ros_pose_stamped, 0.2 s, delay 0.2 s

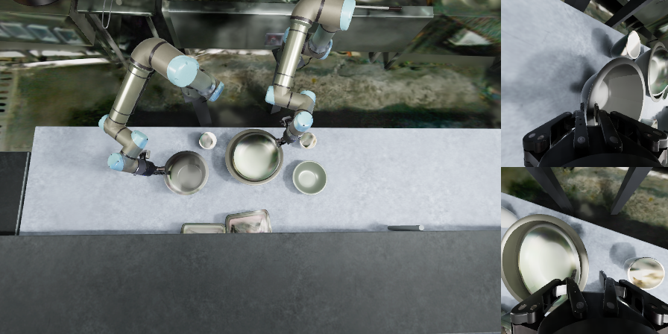R -539 -33 149, 0 14 -99, 0 -99 -14, 52. L -466 597 99, -18 -47 -86, -29 -81 50, 22. Camera -861 341 1600, 18 -11 -98, -35 -94 4
right_pose: {position: {x: -0.5388, y: -0.0333, z: 0.1491}, orientation: {x: -0.998, y: 0.000, z: 0.000, w: 0.070}}
right_gripper: {position: 0.0516}
left_pose: {position: {x: -0.4665, y: 0.5970, z: 0.0989}, orientation: {x: 0.951, y: -0.167, z: -0.047, w: 0.257}}
left_gripper: {position: 0.0219}

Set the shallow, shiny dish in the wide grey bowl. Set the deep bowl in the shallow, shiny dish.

right_pose: {position: {x: -0.5380, y: -0.0281, z: 0.1173}, orientation: {x: -0.998, y: -0.001, z: 0.000, w: 0.069}}
right_gripper: {position: 0.0519}
left_pose: {position: {x: -0.4663, y: 0.5969, z: 0.0988}, orientation: {x: 0.951, y: -0.167, z: -0.047, w: 0.257}}
left_gripper: {position: 0.0001}
